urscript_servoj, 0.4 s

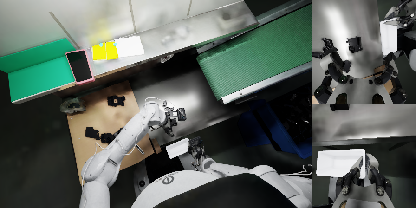R joints -124 -41 49 -113 -39 38 -19, 168 -204 -34, 74 11 -66, 2 -99 -14, 5. L joints 35 -89 -18 -68 36 -43 -65, 300 -126 53, -27 -40 -87, -95 23 19, 120. Camera 233 -1 928, 25 -9 -96, -35 -94 0
servoj([-2.1564, -0.7138, 0.8555, -1.9803, -0.6772, 0.6619, -0.3250]) # right
rq_move(244) # right
servoj([0.6176, -1.5562, -0.3068, -1.1933, 0.6308, -0.7473, -1.1415]) # left
rq_move(0) # left

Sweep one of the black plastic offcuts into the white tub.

servoj([-2.1665, -0.7210, 0.8670, -1.9802, -0.6823, 0.6592, -0.3206]) # right
rq_move(255) # right
servoj([0.5805, -1.6015, -0.2650, -1.1247, 0.6147, -0.7609, -1.1140]) # left
